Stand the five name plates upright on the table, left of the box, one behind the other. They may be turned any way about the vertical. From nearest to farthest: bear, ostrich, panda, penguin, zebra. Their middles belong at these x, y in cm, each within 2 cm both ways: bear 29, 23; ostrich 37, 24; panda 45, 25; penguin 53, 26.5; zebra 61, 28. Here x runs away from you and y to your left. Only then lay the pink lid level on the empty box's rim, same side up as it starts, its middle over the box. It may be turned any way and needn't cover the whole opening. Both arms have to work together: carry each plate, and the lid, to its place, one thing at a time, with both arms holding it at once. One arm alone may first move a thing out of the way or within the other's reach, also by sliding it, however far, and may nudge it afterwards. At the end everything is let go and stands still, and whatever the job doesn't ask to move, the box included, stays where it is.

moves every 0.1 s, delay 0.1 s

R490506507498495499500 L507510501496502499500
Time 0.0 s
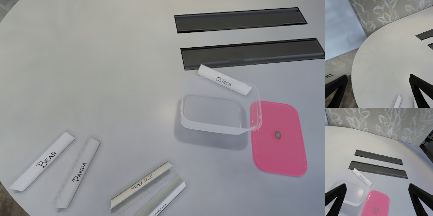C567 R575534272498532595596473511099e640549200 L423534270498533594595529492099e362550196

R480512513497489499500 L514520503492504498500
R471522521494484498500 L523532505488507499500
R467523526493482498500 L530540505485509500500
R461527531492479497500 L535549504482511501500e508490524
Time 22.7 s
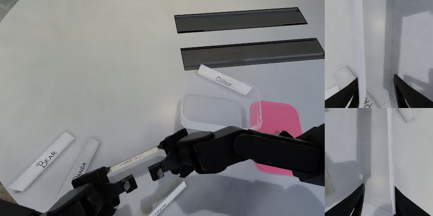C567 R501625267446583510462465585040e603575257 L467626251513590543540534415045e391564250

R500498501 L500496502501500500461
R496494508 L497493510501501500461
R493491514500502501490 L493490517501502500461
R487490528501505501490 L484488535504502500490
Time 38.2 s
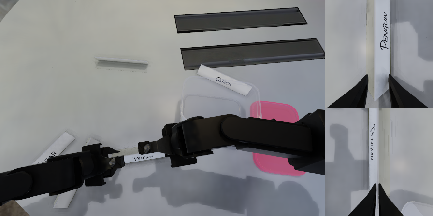C567 R505625269468595501484493598003e597566262 L469634265550582527518521404032e375566232

R501501500500500500540
R501501500500500500540 L499499500
R501501501503500500540 L499492500500500500474
R501501503505500500529 L499484500500500500475
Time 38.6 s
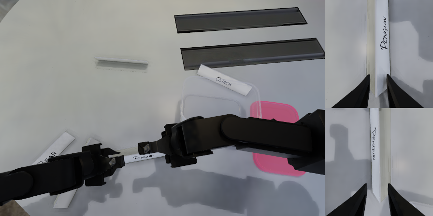C567 R505625270468595502483493598039e597566262 L469634265550582527518520404026e375566232

R501501502506500501516 L500479501501500500475
R501501500505500501506 L501476502502500499476
R501502498503499501500 L502478500502501498481
R501502500 L504482499503502498486
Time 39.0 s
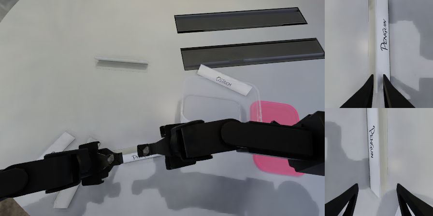C567 R504625270467594508483486597061e597566262 L468632265548584525519518403012e375564231

R502502501502500500500 L503483498502501499491
R503502501503501500500 L504482497502501499494
R503502500 L505480498503502498495
R503502499502500500500 L505481497502502497495
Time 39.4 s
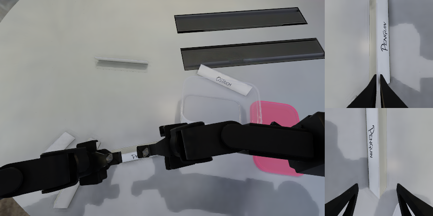C567 R503625271466594511482482597061e597566262 L467629265547585525519518404005e375562231

R503503501503500501500 L503481498502501498495
R502503499 L503483498503501498495
R502503498 L505485498503502498495
R501502499 L504488497502502498495
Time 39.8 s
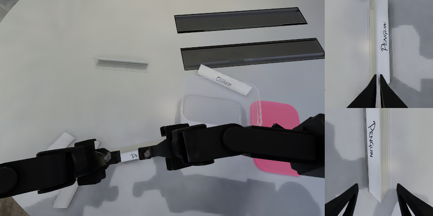C567 R504625271466593513482480596061e598567261 L467626265547584525519518404005e374561230

L504489498502501498495
L503489498
L504489498502501498495
L503492498
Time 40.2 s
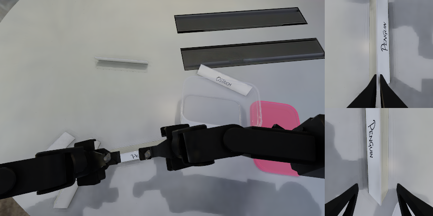C567 R504625271466593513482480596061e598567261 L468625265548584526519519404005e374561230

L501496499
L501498499
hold
hold
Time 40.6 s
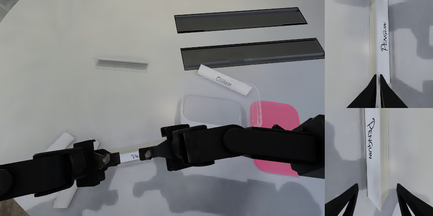C567 R504625271466593513482480596061e598567261 L468624264549583526518520404005e374560230

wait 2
R500507502492499501500
R500513504486498503500
R502512511490502501500
R502512510492503500500
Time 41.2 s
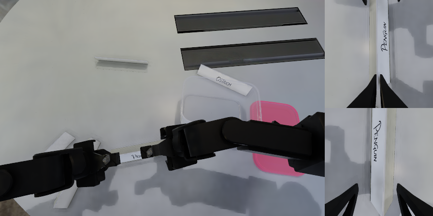C567 R504628271463593503480489597061e598568261 L468624264549583526518520404005e374560230

R499511504492500501500
R499513505493500500500
R500512504494500500500
R498508501496500500500
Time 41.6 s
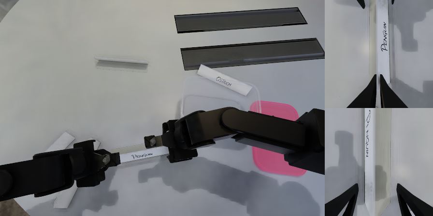C567 R505631273461592495480497598061e598570261 L468624264549583526518520404005e374560230

R498509500497500499495
R498512499498500499495
R498514499
R499511498
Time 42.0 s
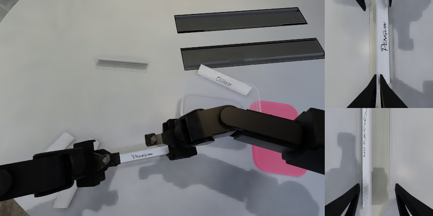C567 R505632274460591494481498598056e597571261 L468624264549583526518520404005e374560230

R499511497
R499511497497500498500
R499511497497500498500
R499511497497500498500
R499511497
R499511497
R499511496
R499511496
R499511496
R499511496
R499511496
R499511496
R499511496
R499505496
R499499496
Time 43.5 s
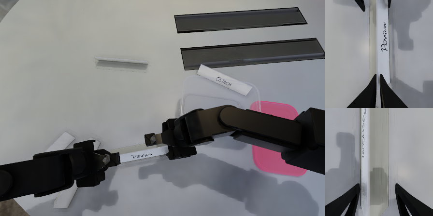C567 R504632274460591494480498598056e597571261 L468624264549583526518520404005e374560230

R499495496 L499498500
R499492499 L500496500
R498492500 L500492501
R498492502 L500491500
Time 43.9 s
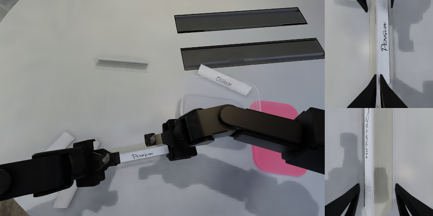C567 R505631273461592492481501598056e597570261 L469623264549583526519519404005e374560230

R498493501 L499494501
R498495500 L499495500
R498496500 L498494500
R498496500 L498493501
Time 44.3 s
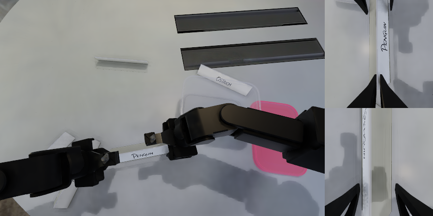C567 R505630273461592492481501598056e597569261 L469620264549583526518519404005e374559229

R498496500 L498494501
R498497500 L498495500
R498499499 L498497500
L498499500
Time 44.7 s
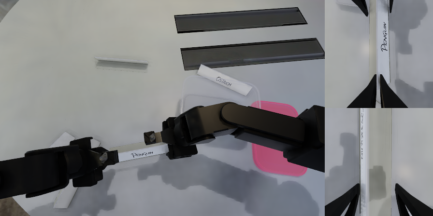C567 R504629273461592492481500598056e597569262 L469618265550583526518519404005e374558229

L498501500
L498501500
L498501500
L498501500
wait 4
R500500500500500500460
R500500500500500500460
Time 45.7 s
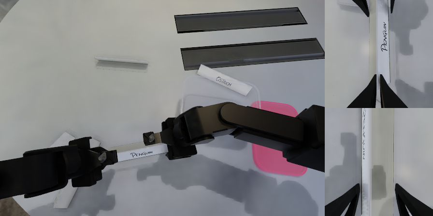C567 R504629273461592492480501598050e597568262 L469617265549583526519520404005e373558228

R500500500500500500460
R500500500500500500460
R500500500500500500460
L500500499500500500540
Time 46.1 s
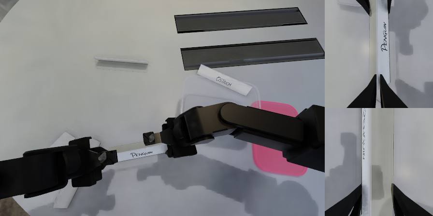C567 R504629273461592492480501598043e597568262 L469617265549583526519520404005e373558228

L500500499500500500540
R500497500 L500504500497500501540
R500495500 L499508501494500502526
R500492501 L500511504492499502513
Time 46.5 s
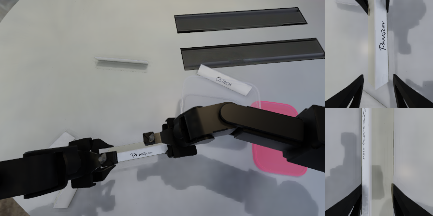C567 R504629273462592491481501598043e597568262 L469618263549584524518517403051e373558229

R500492501 L500511509492498502505
R500492501 L500512510493498502500
R500495500 L499509509495497502500
R500495500 L499508507495498502500
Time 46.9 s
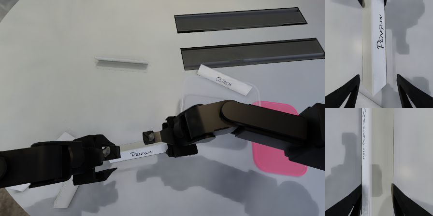C567 R504627273462592491480501598043e597567262 L469620264548586516518509402059e375558231

R500494500 L500509506494499502500
R500492501 L499511508494498502500
R500493502 L500509508495498502500
R500495502 L499507506497498501500
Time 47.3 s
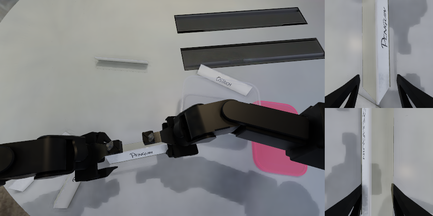C567 R504626272462592491480501598043e597566262 L468622265546588511519502402059e376558233

R500496501 L500505505
R500497501 L500504504
R500497502 L499505504
R500497502 L500505504
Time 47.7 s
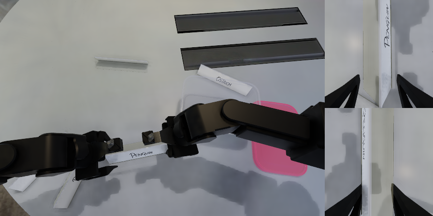C567 R504625272462592491480501598043e597566262 L468623265545589510520501402059e377558234

R500498501 L500504502
L501502500
hold
hold
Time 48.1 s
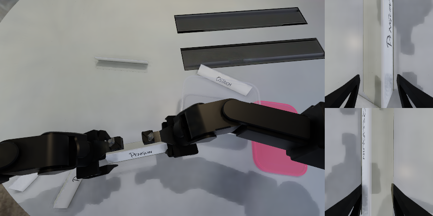C567 R504625273462592491480501598043e597566262 L468624266545589509520500402059e377558234

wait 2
L500500500500500500460
R500499500 L500499500500500500460
R500498500 L500498500500500500460
R500498500 L500497501500500500460
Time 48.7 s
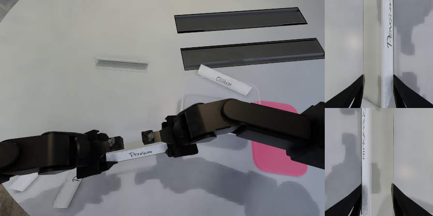C567 R504624273462592491480501598043e597565262 L468624266545589509520500402043e377558234

R499489502501501501490 L499489503500501500460
R498481505 L497480507501501500460
R491479518503503501490 L490478523503503500490
R485481529504506501490 L483481535504505500490
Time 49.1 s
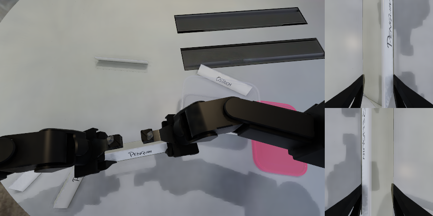C567 R504621273462592492482501598043e596564262 L468621267546589507518499402043e377557234

R480491538504508500490 L477490548505505501490
R479496544505509501490 L477495555505506501490
R480498551505508500490 L479496561505505501490
R482498553505508500490 L480495564505504501490
